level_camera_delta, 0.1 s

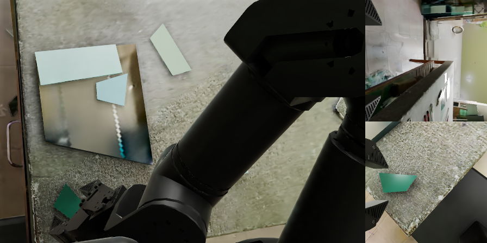R 76 794 8, -17 98 14, -65 -1 -76, 56. L -292 770 390, 1 30 95, 100 -1 -1, 108. Camera 845, 32 93 20, 95 -33 0

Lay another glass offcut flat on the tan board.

R501500502501500500501
